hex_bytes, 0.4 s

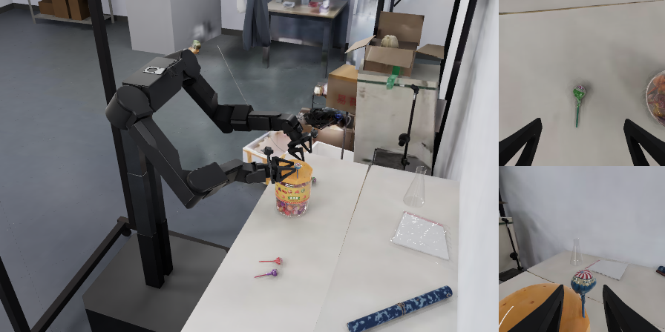R 166 1057 1538, 99 -9 12, 12 -1 -99, 41. L 255 1178 1806, 47 85 -25, -47 0 -88, 84. Camera 1318, 0 56 83, 100 0 0

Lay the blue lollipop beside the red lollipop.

7FA7FA8E8800800800948800800800800800800257
